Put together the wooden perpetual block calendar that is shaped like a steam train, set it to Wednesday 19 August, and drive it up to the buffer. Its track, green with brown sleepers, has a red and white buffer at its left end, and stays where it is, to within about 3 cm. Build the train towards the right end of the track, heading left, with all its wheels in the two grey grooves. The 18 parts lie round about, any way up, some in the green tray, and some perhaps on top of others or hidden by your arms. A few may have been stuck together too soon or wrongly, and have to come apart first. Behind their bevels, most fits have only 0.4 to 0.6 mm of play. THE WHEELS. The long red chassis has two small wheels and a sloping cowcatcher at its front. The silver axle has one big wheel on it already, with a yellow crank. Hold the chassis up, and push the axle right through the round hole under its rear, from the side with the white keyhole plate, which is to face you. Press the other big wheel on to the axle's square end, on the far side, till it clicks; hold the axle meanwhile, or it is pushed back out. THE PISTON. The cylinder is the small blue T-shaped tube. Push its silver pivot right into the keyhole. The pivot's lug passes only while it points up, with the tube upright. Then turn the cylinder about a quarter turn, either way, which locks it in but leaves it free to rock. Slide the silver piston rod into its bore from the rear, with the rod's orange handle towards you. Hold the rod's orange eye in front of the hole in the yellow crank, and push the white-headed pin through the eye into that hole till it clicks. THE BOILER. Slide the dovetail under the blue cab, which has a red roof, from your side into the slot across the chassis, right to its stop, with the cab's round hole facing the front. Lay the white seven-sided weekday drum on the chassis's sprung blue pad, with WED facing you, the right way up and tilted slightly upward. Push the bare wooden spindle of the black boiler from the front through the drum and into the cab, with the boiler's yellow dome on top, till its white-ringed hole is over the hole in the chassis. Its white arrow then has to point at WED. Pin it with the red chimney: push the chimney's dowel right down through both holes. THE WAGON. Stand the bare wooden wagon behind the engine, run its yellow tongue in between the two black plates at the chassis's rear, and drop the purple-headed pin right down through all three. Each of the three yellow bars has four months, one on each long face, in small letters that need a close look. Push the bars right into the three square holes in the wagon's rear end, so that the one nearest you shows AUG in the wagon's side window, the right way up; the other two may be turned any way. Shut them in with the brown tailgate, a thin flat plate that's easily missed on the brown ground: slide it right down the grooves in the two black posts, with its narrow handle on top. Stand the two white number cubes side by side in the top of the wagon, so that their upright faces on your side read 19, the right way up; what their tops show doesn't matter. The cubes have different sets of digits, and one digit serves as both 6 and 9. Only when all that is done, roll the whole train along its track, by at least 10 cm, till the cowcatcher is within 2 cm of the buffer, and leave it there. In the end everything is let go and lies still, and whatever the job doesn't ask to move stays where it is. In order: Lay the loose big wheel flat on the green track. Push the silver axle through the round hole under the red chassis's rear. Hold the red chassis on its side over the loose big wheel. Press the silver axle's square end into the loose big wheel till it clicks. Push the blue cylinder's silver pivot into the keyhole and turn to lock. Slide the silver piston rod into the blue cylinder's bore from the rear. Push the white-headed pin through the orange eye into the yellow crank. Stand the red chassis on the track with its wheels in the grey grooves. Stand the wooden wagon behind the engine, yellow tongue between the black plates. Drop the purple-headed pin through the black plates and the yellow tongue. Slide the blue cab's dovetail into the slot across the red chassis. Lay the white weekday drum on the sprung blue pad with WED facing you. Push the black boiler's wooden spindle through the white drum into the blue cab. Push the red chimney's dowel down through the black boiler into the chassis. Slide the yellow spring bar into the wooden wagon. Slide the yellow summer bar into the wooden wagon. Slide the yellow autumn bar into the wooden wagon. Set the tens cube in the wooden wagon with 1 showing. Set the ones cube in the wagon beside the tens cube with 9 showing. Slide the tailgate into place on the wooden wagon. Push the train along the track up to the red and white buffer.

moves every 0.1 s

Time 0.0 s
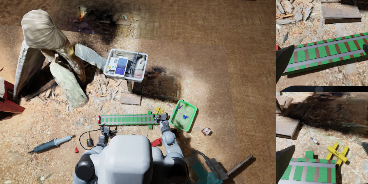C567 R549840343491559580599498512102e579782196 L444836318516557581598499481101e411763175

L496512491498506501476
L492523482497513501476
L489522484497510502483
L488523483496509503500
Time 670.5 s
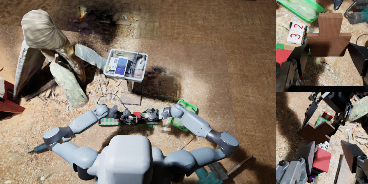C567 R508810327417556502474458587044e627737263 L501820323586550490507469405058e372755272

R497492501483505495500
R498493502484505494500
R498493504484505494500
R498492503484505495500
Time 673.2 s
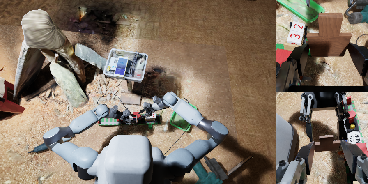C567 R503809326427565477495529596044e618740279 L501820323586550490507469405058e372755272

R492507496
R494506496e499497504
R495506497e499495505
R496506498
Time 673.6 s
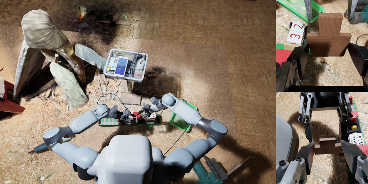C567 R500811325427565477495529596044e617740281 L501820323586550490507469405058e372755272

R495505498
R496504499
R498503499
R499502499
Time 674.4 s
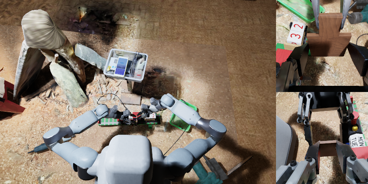C567 R499812324427565477495529596026e617741282 L501820323586550490507469405058e372755272

R501500500500500499476
R501501500500500500476
hold
hold
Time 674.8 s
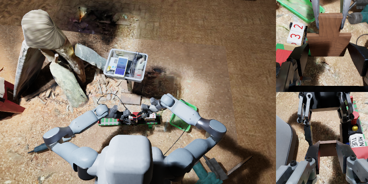C567 R499812324427565477495529596026e617741282 L501820323586550490507469405058e372755272

hold
hold
L500500500500500500514
L500500500500500500514
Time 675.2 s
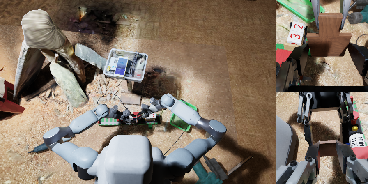C567 R499812324427565477495529596026e617741282 L501820323586550490507469405063e372755272

L500500500500500500512
hold
hold
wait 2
L494496500
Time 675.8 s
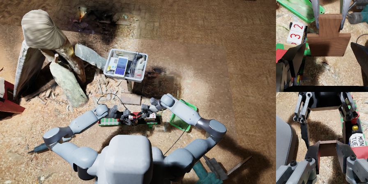C567 R499813324427565477495529596026e617741282 L501820323586550490507469405071e372754272

L488493501
L481489503
L478486504
L485491504
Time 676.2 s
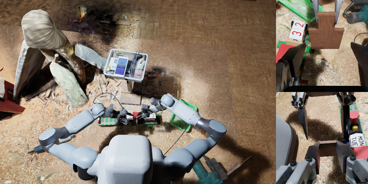C567 R499813324427565477495529596026e617741281 L494816323586550490507469405071e368750270

L495497503
L500499500
hold
R514499505502500500490 L494496501
R528499511505501499490 L487493502
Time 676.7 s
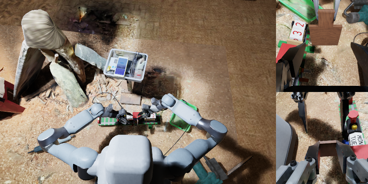C567 R503813325427565478495527596026e618740280 L492815323586550490507468405071e367749269

R534499514506501499490 L484491503
R531504512506501500490 L491494503
R531509513506501499490 L498497501
R532513512505501499490 L500499501
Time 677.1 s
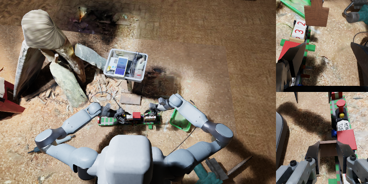C567 R516815330428568485497518598026e622736274 L489813324586550490507469405071e366747268

R531515511504500500490
R531519510504501499490
R531519510504501499490
R529520509504501499490
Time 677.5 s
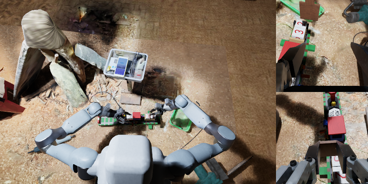C567 R528821335428569490497511599026e624736270 L489813324586550490507469405071e366747268

R530522509504501499490
R526520508504501499490
R524521507503501499490
R519520506503500500490e499509496
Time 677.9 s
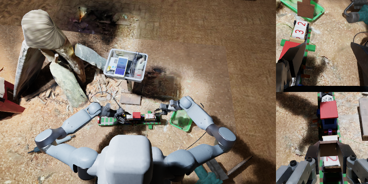C567 R538829338429570495498505600026e625736269 L489813324586550490507469405071e366747268

R515517504e498509497
R510513504501500500490
R508511505502500500490
R508510503
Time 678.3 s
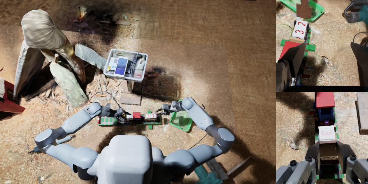C567 R542833339429570497498503600026e624739268 L489813324586550490507469405071e366747268

R504506501
R503506501
R502506501501500500490
R504507500
